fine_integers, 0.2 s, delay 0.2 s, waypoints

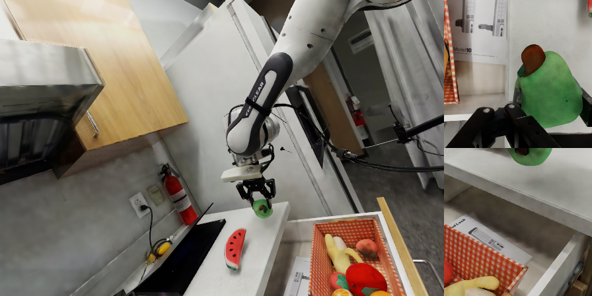R 704 -62 271, 14 2 -99, 98 12 14, 54. Camera 329 444 565, 64 -76 -7, -71 -55 -44
70412,-6220,27100,20142,22784,1656,5377

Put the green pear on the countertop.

76215,-7080,25266,19810,22406,2421,1413
